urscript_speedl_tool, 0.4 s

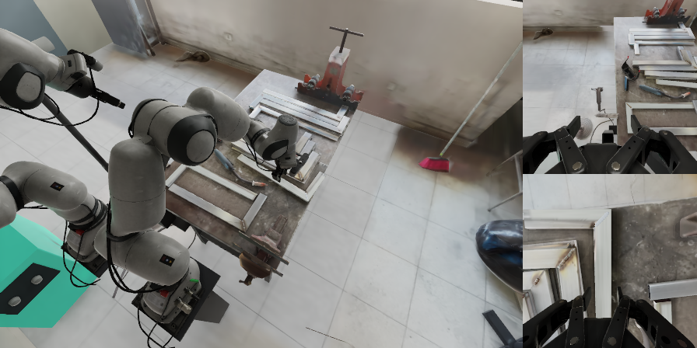R 94 908 609, 1 100 -2, -60 -1 -80, 51. L -549 559 708, 25 86 44, 87 0 -49, 89. Camera 971, 0 83 56, 100 0 0

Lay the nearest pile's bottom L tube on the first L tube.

speedl(in_tool([-0.001, 0.001, 0.042, 0.00, 0.00, 0.00]), a=5) # right
rq_move(109) # right
speedl(in_tool([0.000, 0.000, 0.000, 0.00, 0.00, 0.00]), a=5) # left
rq_move(0) # left
